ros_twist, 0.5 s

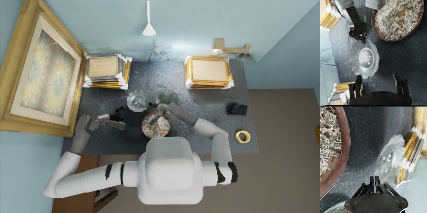R 443 131 83, 34 69 -64, 28 58 77, 3. L 351 278 198, 38 -55 -74, -77 25 -58, 72. Camera 58 34 1259, 31 0 -95, -2 -100 -1

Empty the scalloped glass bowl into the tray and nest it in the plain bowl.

right_twist: {linear: {x: -0.102, y: -0.068, z: 0.007}, angular: {x: -0.01, y: 0.01, z: 0.25}}
right_gripper: {position: 0.000}
left_twist: {linear: {x: 0.000, y: 0.000, z: 0.000}, angular: {x: 0.00, y: 0.00, z: 0.00}}
left_gripper: {position: 0.072}
